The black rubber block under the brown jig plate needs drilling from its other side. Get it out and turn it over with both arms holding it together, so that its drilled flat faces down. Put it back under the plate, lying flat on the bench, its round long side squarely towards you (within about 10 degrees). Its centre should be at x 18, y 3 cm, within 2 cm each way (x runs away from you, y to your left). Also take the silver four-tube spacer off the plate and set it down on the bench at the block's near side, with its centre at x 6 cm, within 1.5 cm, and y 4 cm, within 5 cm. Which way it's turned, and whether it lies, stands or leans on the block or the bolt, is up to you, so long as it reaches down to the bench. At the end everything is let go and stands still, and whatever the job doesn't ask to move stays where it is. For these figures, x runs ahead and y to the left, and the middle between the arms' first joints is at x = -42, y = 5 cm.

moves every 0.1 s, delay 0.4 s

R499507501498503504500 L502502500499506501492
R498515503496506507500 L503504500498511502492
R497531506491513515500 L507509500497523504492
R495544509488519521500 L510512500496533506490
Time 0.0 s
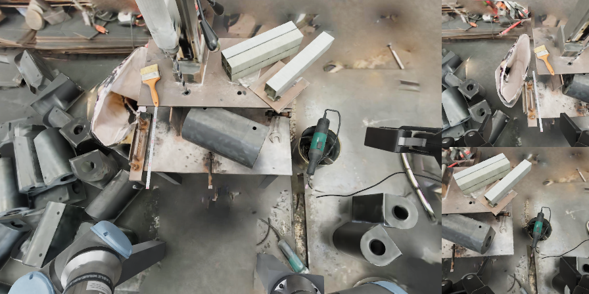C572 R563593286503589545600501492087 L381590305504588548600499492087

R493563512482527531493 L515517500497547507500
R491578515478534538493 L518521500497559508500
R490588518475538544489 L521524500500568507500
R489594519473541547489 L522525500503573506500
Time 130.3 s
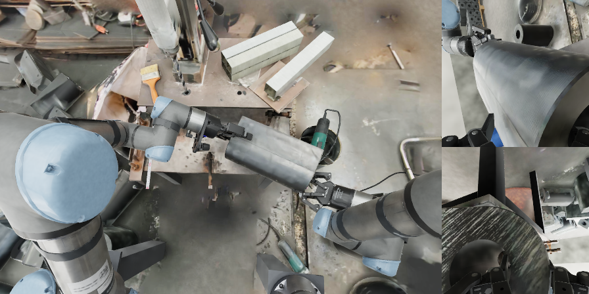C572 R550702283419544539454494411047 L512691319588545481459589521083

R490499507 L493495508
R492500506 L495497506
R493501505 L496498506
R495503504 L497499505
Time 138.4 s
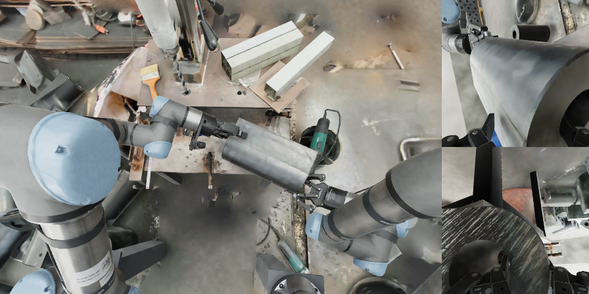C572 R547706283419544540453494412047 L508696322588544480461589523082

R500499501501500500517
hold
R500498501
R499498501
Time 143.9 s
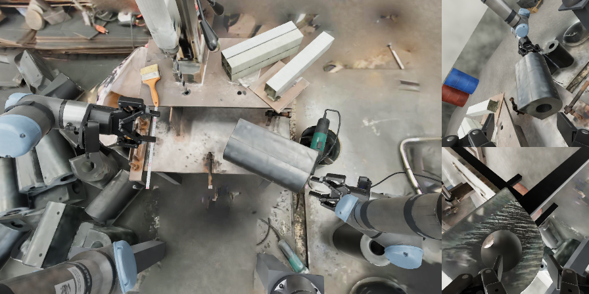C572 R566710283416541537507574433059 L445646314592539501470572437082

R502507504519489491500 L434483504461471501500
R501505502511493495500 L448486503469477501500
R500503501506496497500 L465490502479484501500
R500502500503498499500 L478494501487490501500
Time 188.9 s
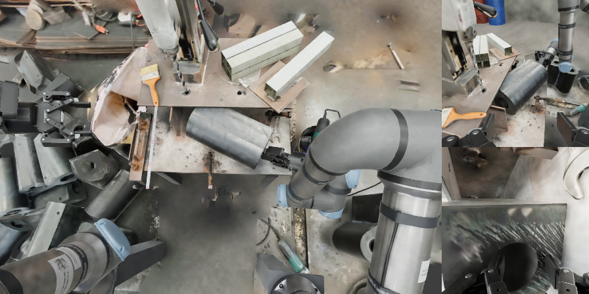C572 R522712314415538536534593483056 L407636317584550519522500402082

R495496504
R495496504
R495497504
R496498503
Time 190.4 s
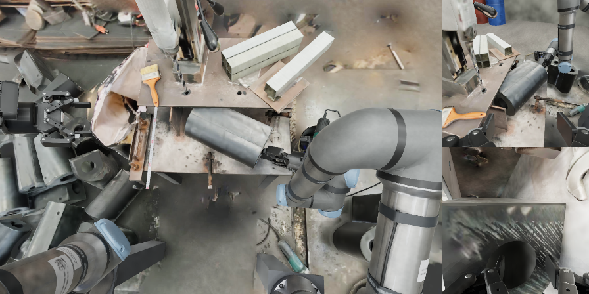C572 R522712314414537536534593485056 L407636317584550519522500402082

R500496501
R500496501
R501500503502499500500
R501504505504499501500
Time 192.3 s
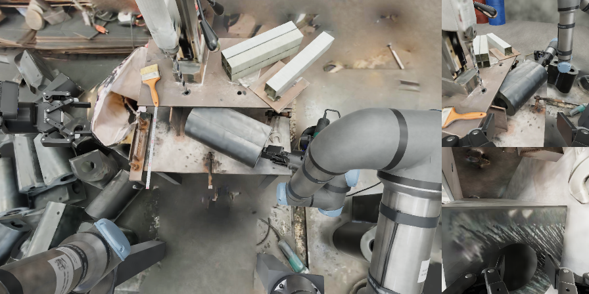C572 R522711315414537536534593485056 L407636317584550519522500402082

R494495505
R493494506
R493493506
R493494506
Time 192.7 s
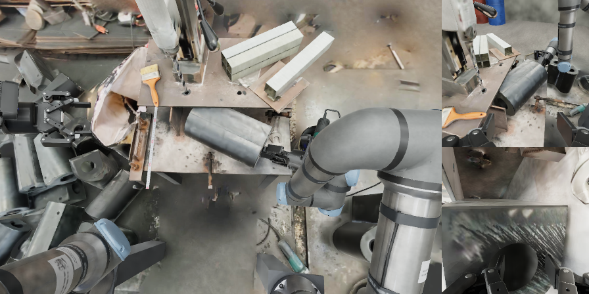C572 R522711315414537536534593485056 L407636317584550519522500402082

R492493507
R492493507503498500500
R492493506503498501500
R492493506503498501500
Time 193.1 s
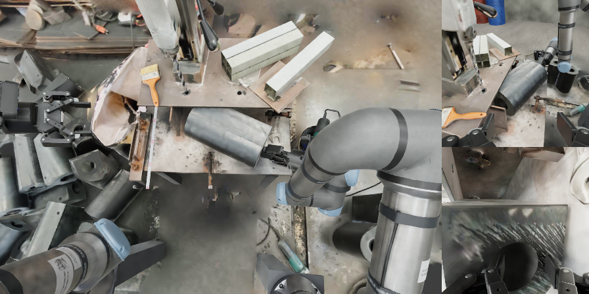C572 R522711315414537536534593485056 L407636317584550519522500402082

R492493506502498501500
R492493506
R491492507502499501500
R490492507502498501500
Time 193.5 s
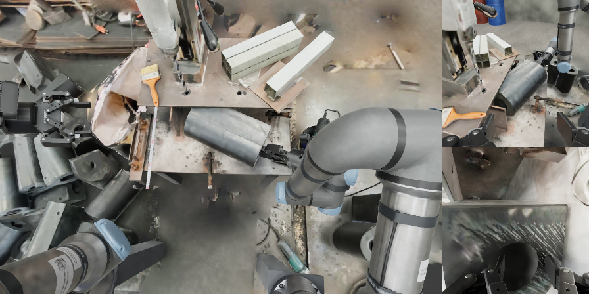C572 R521711316414537536534593485056 L407636317584550519522500402082

R489491508503498501500
R488490509503498501500
R488490508503498501500
R488490509503498501500
R486489510503498501500
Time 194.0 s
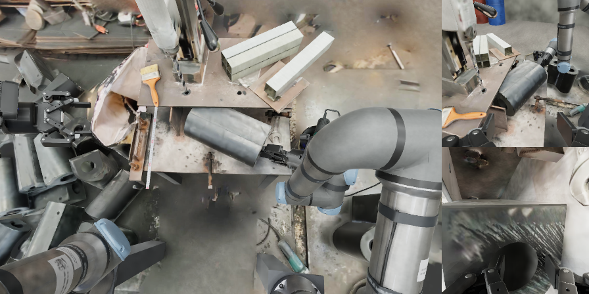C572 R521712316414538535534593484056 L407636317584550519522500402082

R487489509504498501500
R488490509503498501500
R487489510503498501500
R487490509503498501500
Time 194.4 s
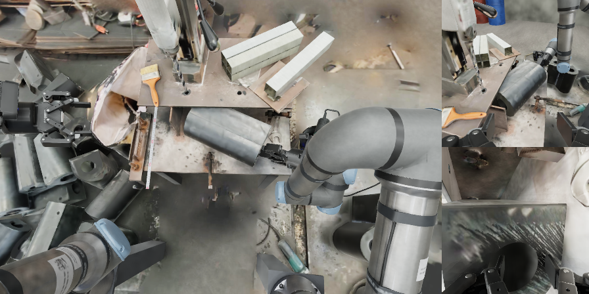C572 R521712317414538535534593484056 L407636317584550519522500402082

R488490508503498501500
R489490508503498501500
R488490508503498501500
R488490508503498501500
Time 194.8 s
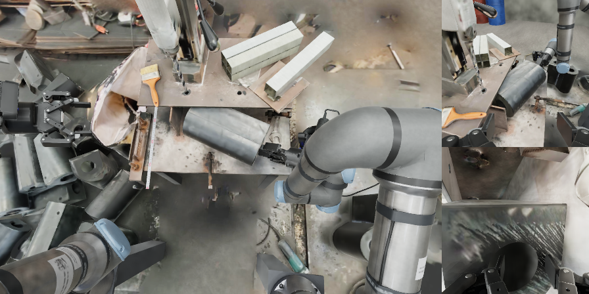C572 R520711317414537535534593484056 L407636317584550519522500402082

R491491507503498501500
R492492506503499501500
R493493506503499501500
R494494504503499501500
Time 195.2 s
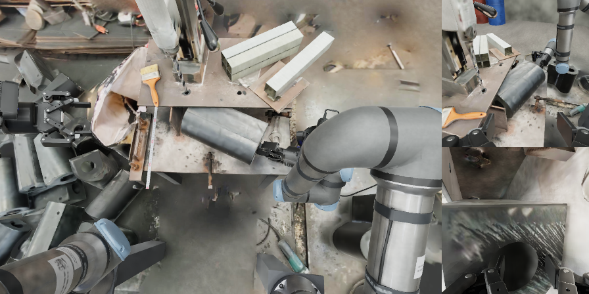C572 R518711318414537535534593485056 L407636317584550519522500402082

R497495502
R498497501
R499497500
R499497500
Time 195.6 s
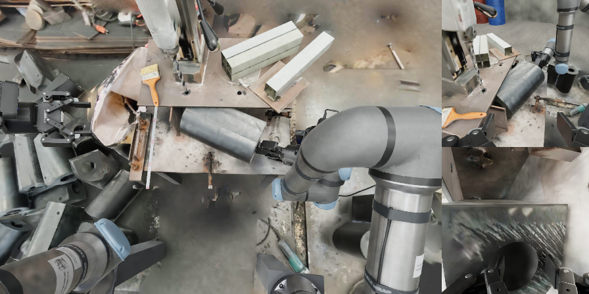C572 R517711319414537535534593486056 L407636317584550519522500402082

R500498500
R501498500
hold
R501499500
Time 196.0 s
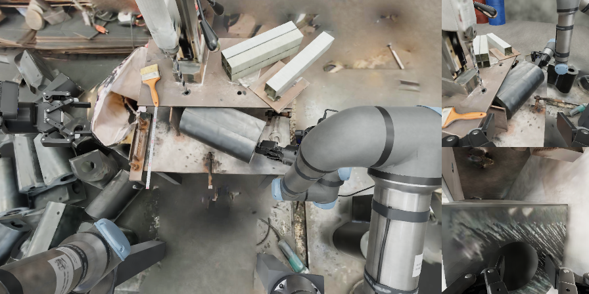C572 R517711319414536535533593486056 L407636317584550519522500402082

hold
R500498501
R500498501
R499497501
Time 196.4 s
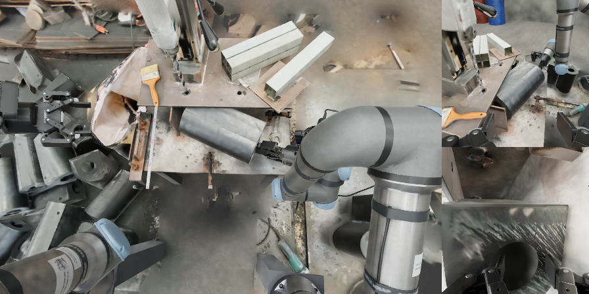C572 R517711319414536535533593487056 L407636317584550519522500402082

R498497502
R498497502
R500500500500500500500
hold
R500501500
R501501499
hold
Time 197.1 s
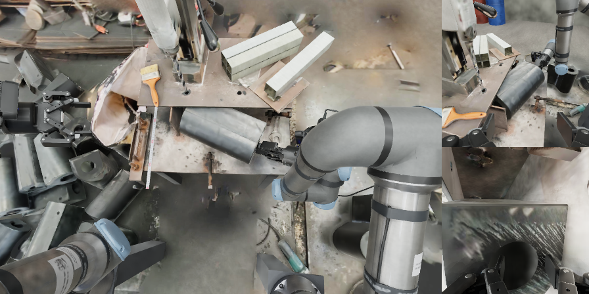C572 R517711319413536535533593487056 L407636317584550519522500402082

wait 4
R501503502
R501505503
R500505503
R499503503
R498500503
R498497502
R497494502
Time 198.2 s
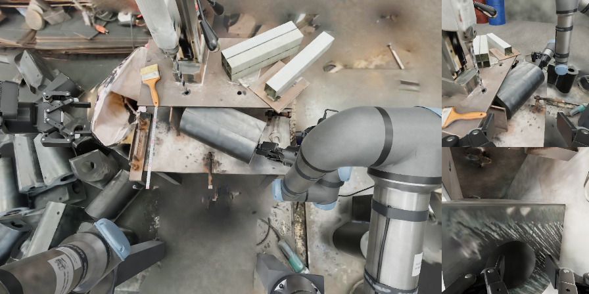C572 R518712319413536535533593487056 L407636317584550519522500402082

R497492502
R497491503
R497491502
R497493503
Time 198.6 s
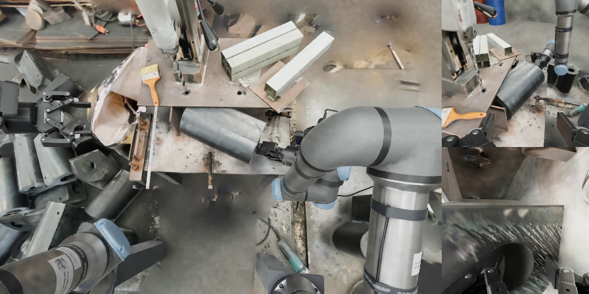C572 R518713319413536535533593487056 L407636317584550519522500402082

R497493503500501500500
R496494504
R495494504
R495494504
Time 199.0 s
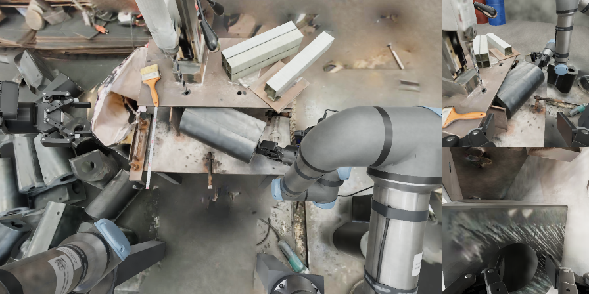C572 R517712319413536535533593486057 L407636317584550519522500402082

R494494504
R494494505
R492494506
R492494506
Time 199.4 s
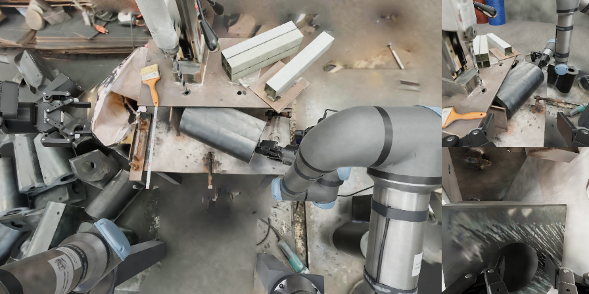C572 R517712320414537535533593485056 L407636317584550519522500402082

R492494506
R491494507
R491494507
R492494506
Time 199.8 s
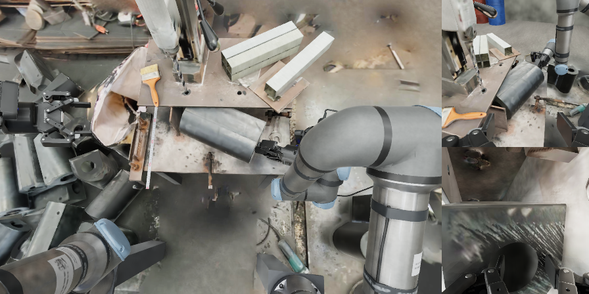C572 R517712320414537536533593484056 L407636317584550519522500402082

R491494507
R500500500500500500500
hold
hold
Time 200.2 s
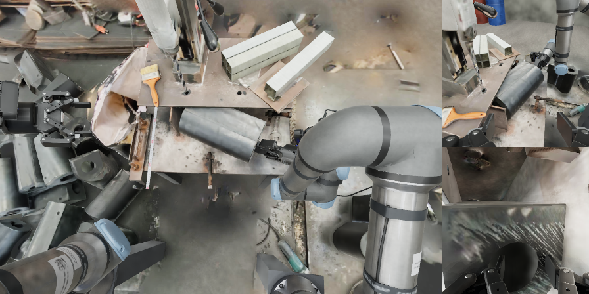C572 R517712320414537536533593484056 L407636317584550519522500402082

hold
hold
hold
hold
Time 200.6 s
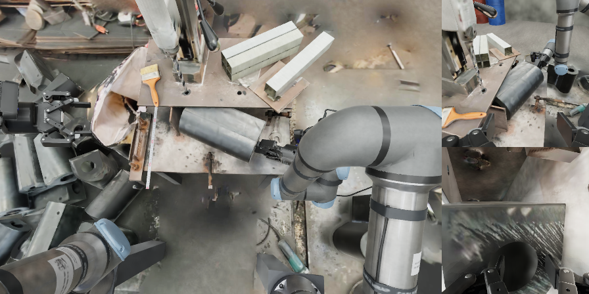C572 R517712320414537536533593484056 L407636317584550519522500402082

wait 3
R501502502501499500500
R501505503502499500500
R500505503
R500504503
R500502502
R499499502
R499497502
R499495502
R499494502
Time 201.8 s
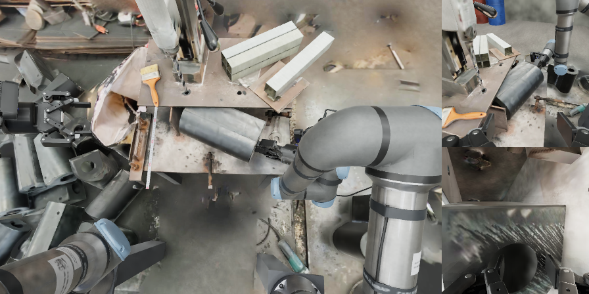C572 R517712321414537536533593485057 L407636317584550519522500402082

R499493502
R499493502
R499494501
R499494502
R498495503
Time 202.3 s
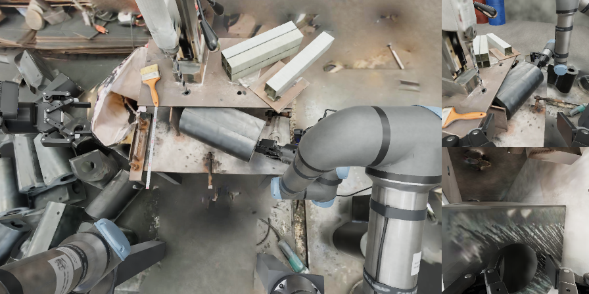C572 R517712321414537536534593485057 L407636317584550519522500402082

R498495504
R498495504502500501500
R497495505
R497496504
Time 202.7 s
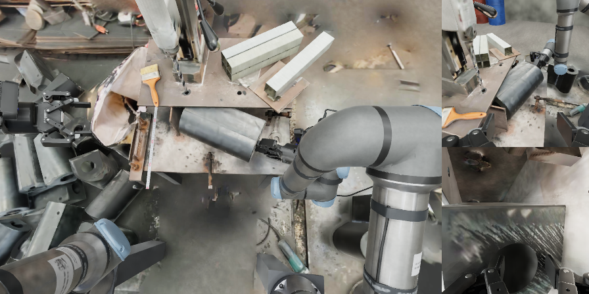C572 R517712321414537536534593485056 L407636317584550519522500402082

R497496504
R497497504
R497497504
R497497503501500501500
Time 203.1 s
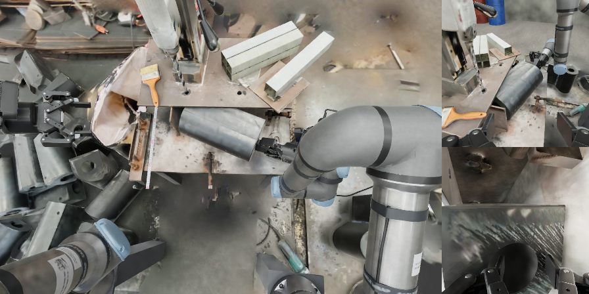C572 R517711322414537536534593485056 L407636317584550519522500402082

R497497503
R497497503
R497497504
R497497504
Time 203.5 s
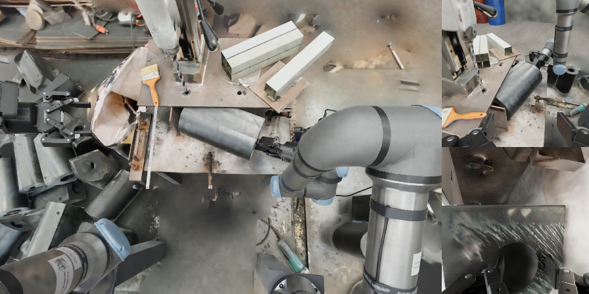C572 R517711323414536537533593485057 L407636317584550519522500402082

R497497504
R497497503
R497498503501500500500
R497498503
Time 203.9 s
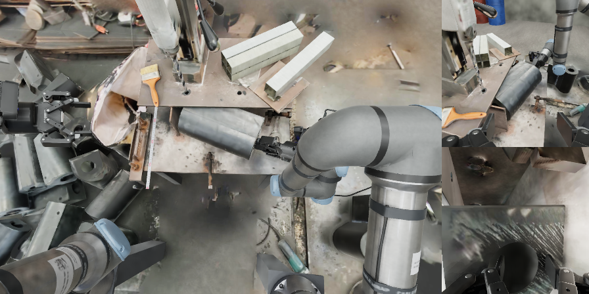C572 R517711324415536537533593485056 L407636317584550519522500402082

R497498504
R497497504501501501500
R497497505
R496496505
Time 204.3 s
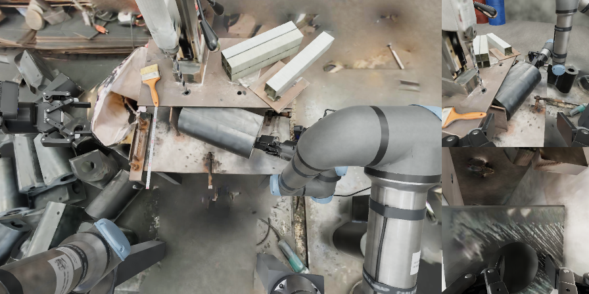C572 R516711325415536537533593485056 L407636317584550519522500402082

R496496504
R497496505
R496496506
R496496505
R496496504
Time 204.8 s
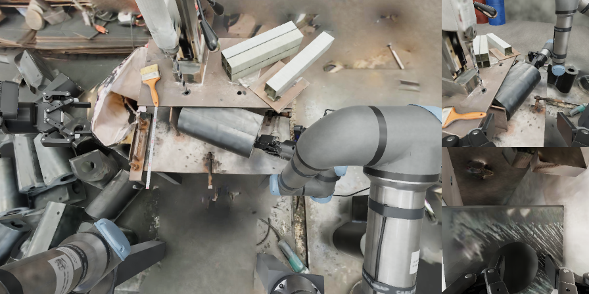C572 R516711325415536538533593485056 L407636317584550519522500402082

R496496504
R497497504
R496496505501500500500
R496496505
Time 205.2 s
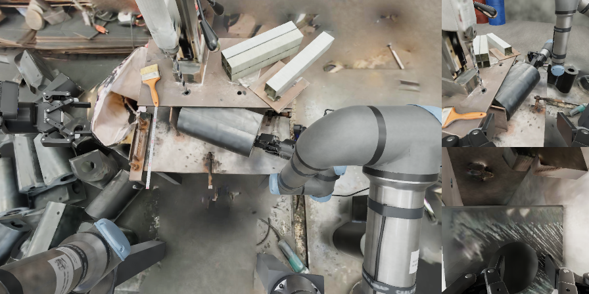C572 R516711326415536539532593485056 L407636317584550519522500402082

R496496505
R496496505
R497496505
R498497504
R499498504
R500498503
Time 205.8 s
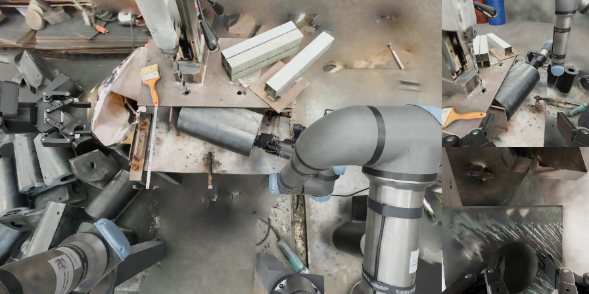C572 R516712327415536539532593484056 L407636317584550519522500402082

R500498501
R501499501
hold
R502500501
R502501500
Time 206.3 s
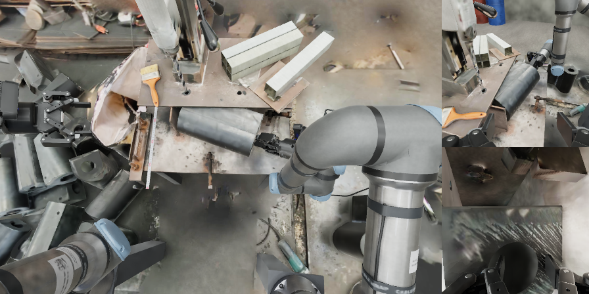C572 R516712327415536539532593484056 L407636317584550519522500402082

R502502500
R502502500
R502502500
hold
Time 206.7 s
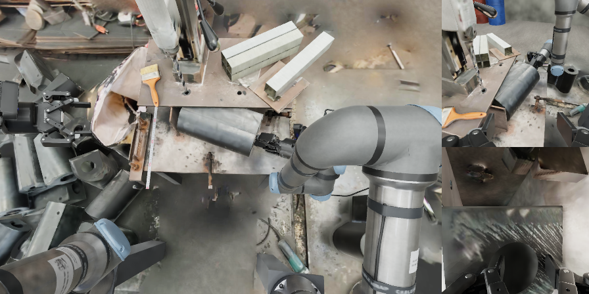C572 R516712327415536539532593485056 L407636317584550519522500402082

R500501500
hold
hold
hold
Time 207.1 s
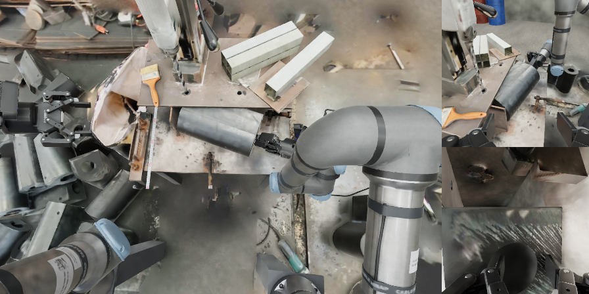C572 R517712328415535539532594486056 L407636317584550519522500402082

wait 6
R500502499
R499503498
R499502498
R499501499
R499498499
R498495500
R498493500
R498491500
R498490500
R498490501
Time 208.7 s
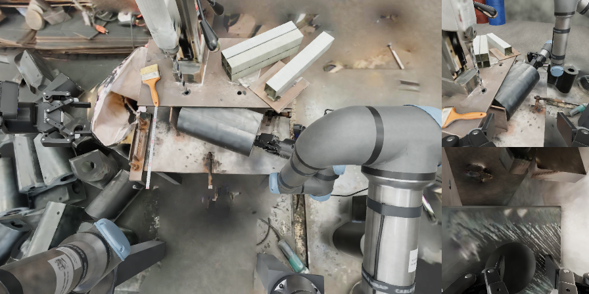C572 R516712327415535539532594486056 L407636317584550519522500402082

R498491502
R498491503
R498493505501501501500
R499493506
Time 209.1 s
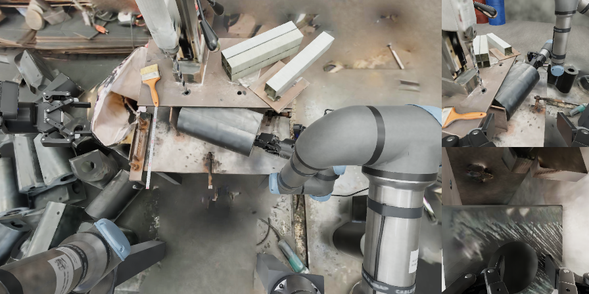C572 R516712327415536539533593485056 L407636317584550519522500402082

R500494509501502501500
R500495510
R500495511502502500500
R501496512501502500500
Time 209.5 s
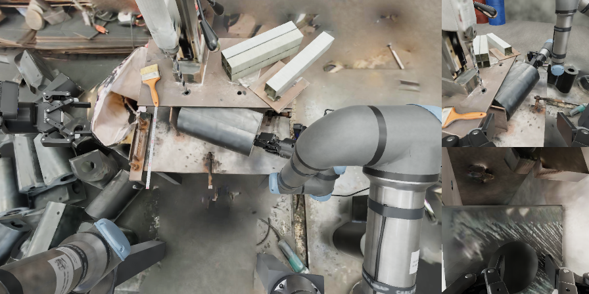C572 R516711327416536539533593484056 L407636317584550519522500402082

R501496512501503500500
R501497512
R501497513501503501500
R501496516501504501500
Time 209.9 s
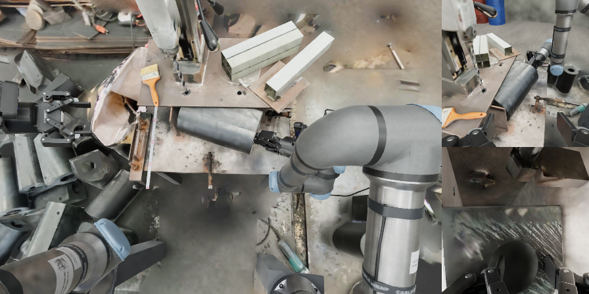C572 R517710329416536541532593483056 L407636317584550519522500402082

R501495517502503501500
R501494519502504501500
R500495518502503501500
R500495515502503500500
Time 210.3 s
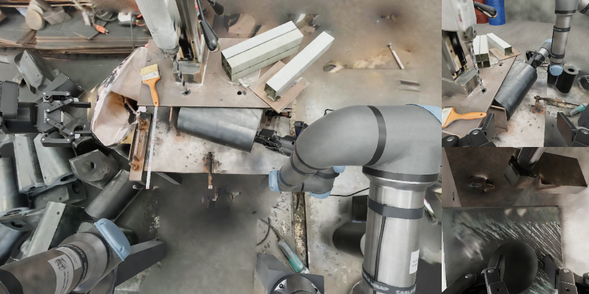C572 R517711331417536542532593482056 L407636317584550519522500402082

R499495514502503500500
R500495517502503500500
R499495516502503501500
R499495516501503501500
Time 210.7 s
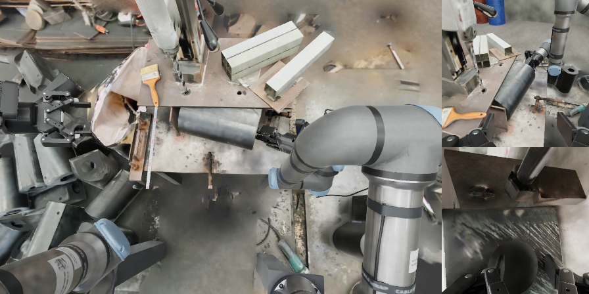C572 R518711334418536545531593481056 L407636317584550519522500402082

R499494519502503501500
R498493520502503501500
R498492523502504501500
R498493521502504501500
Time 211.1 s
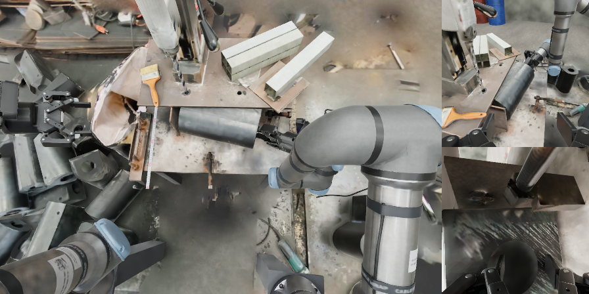C572 R519711336420536547531593481056 L407636317584550519522500402082

R497492522502504501500
R497493519502503501500
R497493514
R497493515502502500500
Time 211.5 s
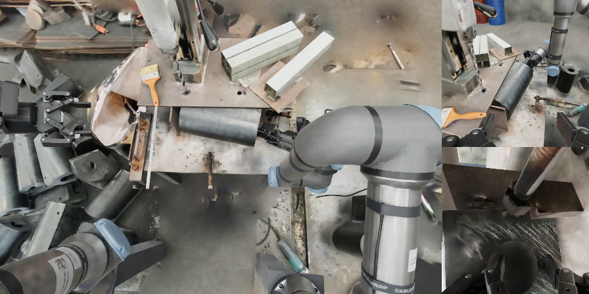C572 R520711339421536549530593480056 L407636317584550519522500402082

R496493513
R496493514502502500500
R496493513
R495493512
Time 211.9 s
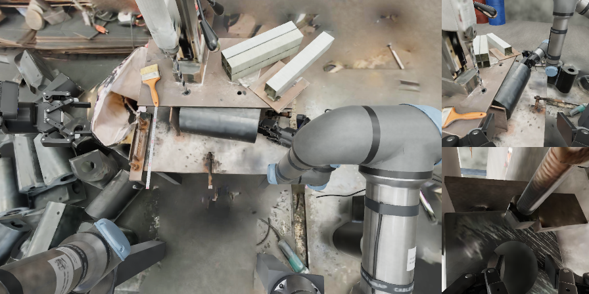C572 R520711342422536551530593479056 L407636317584550519522500402082

R495493511502501501500
R495492512
R494492514
R494492513502501500500
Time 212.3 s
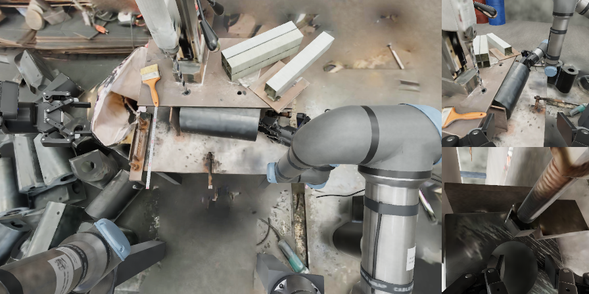C572 R520711344423536553529593479056 L407636317584550519522500402082

R493491511
R493491511
R492491509
R493491506
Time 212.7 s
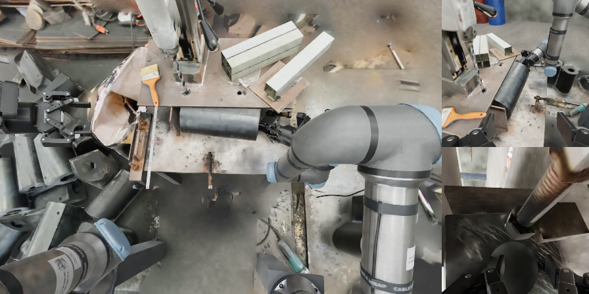C572 R521712345424536553529593478056 L407636317584550519522500402082

R494492505
R495492504
R496492504
R497492503
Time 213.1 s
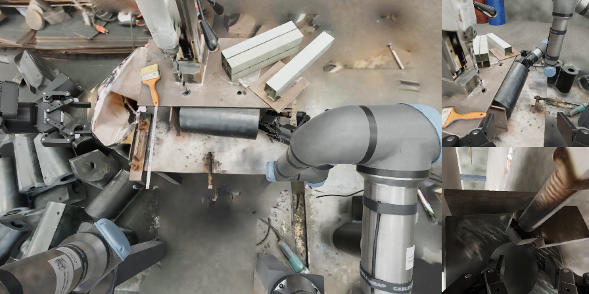C572 R521712347424537554529593478056 L407636317584550519522500402082

R498493502
R499494501
R499495501
R500496501
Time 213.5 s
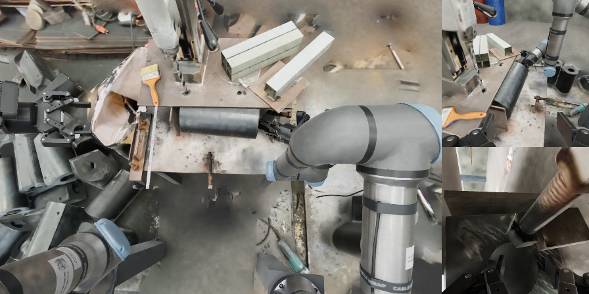C572 R520711347425537555529593478056 L407636317584550519522500402082

R501497501
R501497501
R501497501
R501497501
